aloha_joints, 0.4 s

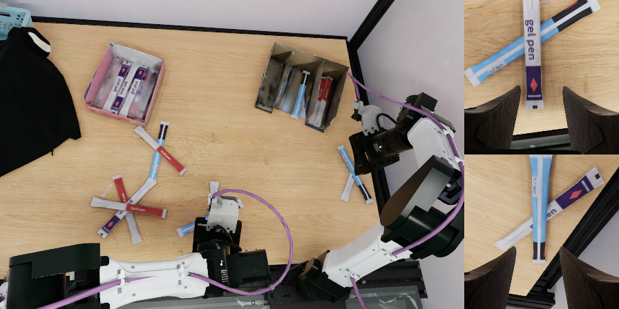R joints -32 107 75 -52 -8 -51, 285 -490 64, 17 7 -98, 34 -94 -1, 49. L joints -85 116 75 -36 -39 -74, 116 -90 33, 64 -12 -76, -13 -99 5, 48. Camera 2 0 853, 37 -16 -92, -6 -99 15
[-1.483, 2.026, 1.315, -0.623, -0.674, -1.295, 0.53, -0.560, 1.871, 1.311, -0.912, -0.134, -0.898, 0.55]

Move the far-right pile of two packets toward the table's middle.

[-1.488, 2.074, 1.316, -0.647, -0.717, -1.313, 0.54, -0.558, 1.878, 1.315, -0.921, -0.134, -0.894, 0.53]
